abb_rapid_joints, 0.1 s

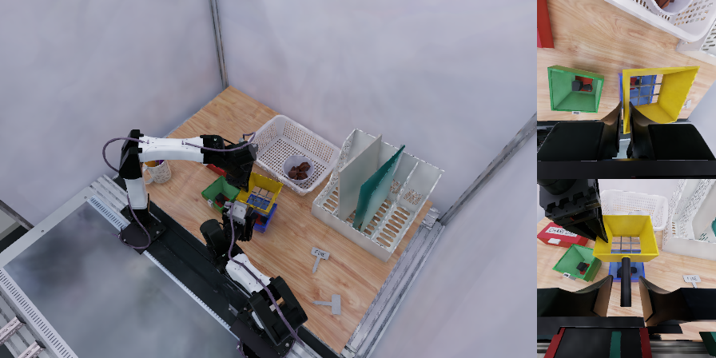R joints 76 70 33 9 60 24, 205 -49 165, 94 23 -25, 24 -97 1, 49. L joints -43 101 91 -57 -11 -58, 296 31 169, 41 -13 -90, 24 -94 24, 9. Camera -169 -454 1235, 43 35 -84, 63 -78 0
T_ROB_R: MoveAbsJ [76.2,70.0,32.8,8.7,59.6,24.4], vmax, fine, tool0;
T_ROB_R: g_MoveTo 49.3;
T_ROB_L: MoveAbsJ [-43.4,100.6,91.1,-56.7,-11.2,-57.8], vmax, fine, tool0;
T_ROB_L: g_MoveTo 8.7;

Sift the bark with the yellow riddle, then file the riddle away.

T_ROB_R: MoveAbsJ [76.0,69.9,32.5,10.1,59.5,23.8], vmax, fine, tool0;
T_ROB_R: g_MoveTo 49.4;
T_ROB_L: g_MoveTo 0.0;
